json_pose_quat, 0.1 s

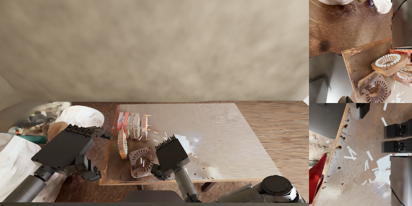R 299 -86 46, -13 -35 -93, -91 42 -3, 52, tips -107 -44 148, -128 -97 148, -106 -116 150, -51 -80 42, -34 -101 43. L 251 230 228, -8 -12 -99, 91 41 -12, 131, tips -106 20 158, -179 163 137, -155 185 138, -47 84 40, -28 103 41. Base. Camera 33 -1 757, 72 0 -70, 0 -100 1
{"right": {"position": [0.299, -0.086, 0.046], "rotation": [0.151, 0.526, -0.829, 0.114], "gripper": 0.052, "thumb": [-0.107, -0.044, 0.148], "index": [-0.128, -0.097, 0.148], "middle": [-0.106, -0.116, 0.150], "ring": [-0.051, -0.080, 0.042], "little": [-0.034, -0.101, 0.043]}, "left": {"position": [0.251, 0.230, 0.228], "rotation": [0.004, -0.541, -0.838, 0.072], "gripper": 0.131, "thumb": [-0.106, 0.020, 0.158], "index": [-0.179, 0.163, 0.137], "middle": [-0.155, 0.185, 0.138], "ring": [-0.047, 0.084, 0.040], "little": [-0.028, 0.103, 0.041]}, "base": [0.000, 0.000, 0.000]}

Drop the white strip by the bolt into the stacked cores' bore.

{"right": {"position": [0.301, -0.084, 0.043], "rotation": [0.150, 0.525, -0.830, 0.115], "gripper": 0.050, "middle": [-0.106, -0.117, 0.150], "ring": [-0.052, -0.080, 0.042]}, "left": {"rotation": [0.004, -0.540, -0.839, 0.071], "gripper": 0.130, "middle": [-0.155, 0.185, 0.137], "little": [-0.029, 0.104, 0.040]}}
